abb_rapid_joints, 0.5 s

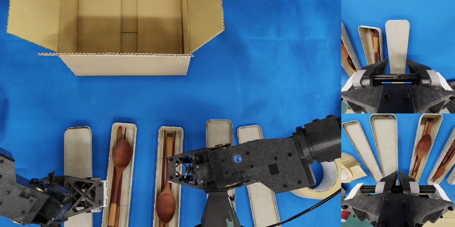R joints 16 20 9 0 63 -75, -111 -72 63, 0 -2 -100, 0 100 -2, 2. L joints -30 8 35 2 45 54, -160 183 32, 1 -5 -100, -7 100 -5, 60. Camera -135 12 681, 21 -2 -98, 1 -100 2
T_ROB_R: MoveAbsJ [16.1,19.9,8.9,0.4,62.7,-74.6], vmax, fine, tool0;
T_ROB_R: g_MoveTo 1.8;
T_ROB_L: MoveAbsJ [-30.3,7.7,34.7,2.2,45.3,54.1], vmax, fine, tool0;
T_ROB_L: g_MoveTo 60.1;

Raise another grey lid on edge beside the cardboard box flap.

T_ROB_R: MoveAbsJ [16.0,18.9,8.8,0.4,62.7,-74.5], vmax, fine, tool0;
T_ROB_R: g_MoveTo 0.0;
T_ROB_L: g_MoveTo 60.6;
